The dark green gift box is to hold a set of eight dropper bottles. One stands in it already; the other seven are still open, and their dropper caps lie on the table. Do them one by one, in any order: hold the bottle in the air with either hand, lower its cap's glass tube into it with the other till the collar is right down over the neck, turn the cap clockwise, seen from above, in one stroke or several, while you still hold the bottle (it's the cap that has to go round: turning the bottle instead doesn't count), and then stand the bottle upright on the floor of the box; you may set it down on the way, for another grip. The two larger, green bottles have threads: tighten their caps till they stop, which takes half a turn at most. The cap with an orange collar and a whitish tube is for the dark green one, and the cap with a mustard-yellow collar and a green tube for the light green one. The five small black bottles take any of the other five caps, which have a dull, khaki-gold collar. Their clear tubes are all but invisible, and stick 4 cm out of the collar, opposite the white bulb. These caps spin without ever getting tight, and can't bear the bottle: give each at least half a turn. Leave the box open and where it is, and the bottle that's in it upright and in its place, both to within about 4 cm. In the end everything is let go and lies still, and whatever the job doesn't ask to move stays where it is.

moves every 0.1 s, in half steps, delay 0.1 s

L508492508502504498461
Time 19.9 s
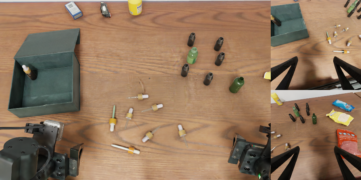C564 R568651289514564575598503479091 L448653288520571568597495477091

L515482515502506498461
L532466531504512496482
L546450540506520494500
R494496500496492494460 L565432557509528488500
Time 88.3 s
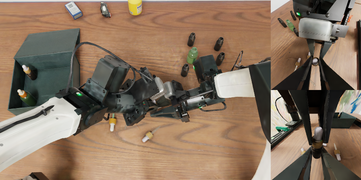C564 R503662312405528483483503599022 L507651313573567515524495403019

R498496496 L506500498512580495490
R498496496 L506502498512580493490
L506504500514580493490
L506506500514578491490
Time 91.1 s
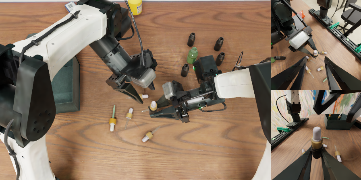C564 R503661311405526482482502598022 L502641314558566453438499422046

L504498500
hold
hold
hold
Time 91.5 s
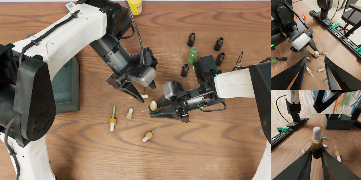C564 R503661311405526482482502598022 L502640314559566453438499422046

R510506500498510500490
R522514499498518500490
R541524486488530499490
R555528483484540497490
R561532483480548497490
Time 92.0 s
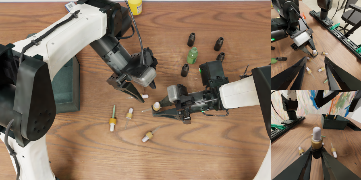C564 R507664313403524497494491599022 L502640314559566453438499422046

R563538481474550497490
R553552479468546498490
R545564482468538498490
R527574481466526498490
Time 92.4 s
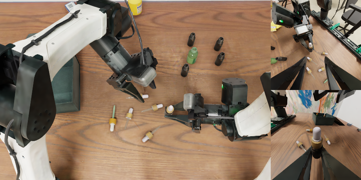C564 R516668312405523519517491598022 L502640314559566453438499422046

R515568483472516497490
R507552488482510497490 L502502500498490504510
R507542488486506497490 L504504500496482506510
R506528490490504498490 L508508498493464514505
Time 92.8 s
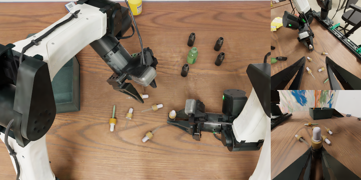C564 R517677311406526521522500598022 L503642315560566455440499420055

R506516494494504498490 L508506490489450521500
R506514496496504498490 L511496483487436527500
R506516496496504496490 L513498477482426533500
R506516496496506496490 L511506477476418537500
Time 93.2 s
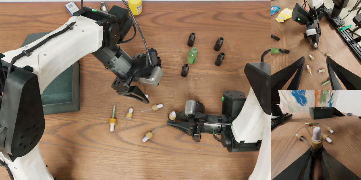C564 R517677311405525521521501598022 L506644316565571471463496407056

R506516496496506496490 L507514482474414539500
R506512496494506496529 L505520486474410539500
R506510496494506494529 L504520490478408539500
R506508494494504494517 L502520492480406539500
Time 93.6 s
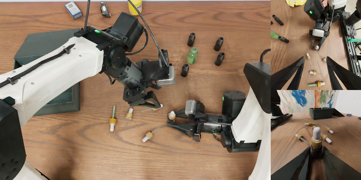C564 R517677311405524521522501598049 L510646314560579488502483401056

R506504494496504494500 L500520498484406539500
R516500493500504494500 L498518502488406537500
R528498493500504496500 L498518506492406536500
R542492490502506496500 L498514510494404536500
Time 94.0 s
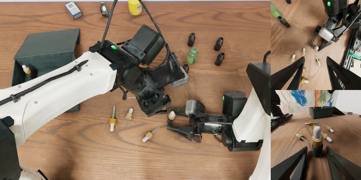C564 R519677310406526520522505597049 L513650312545589501543479412056

R547488488506504498500 L501512514496404534500
R553478487512506495500 L505512520498404534500
R558470489518508495500 L505514520500406534500
R558460493526512495500 L509514520504410532500
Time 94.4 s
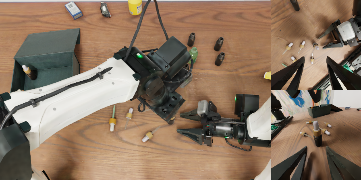C564 R527676306407528523529518594049 L515653310524597508578486439056

R554452501534512494500 L513512519505414530500
R538456502532508494500 L519518511509432522500
R526464503530504495500 L524524505511450514500
R518472503524502495500 L518520501512470507500
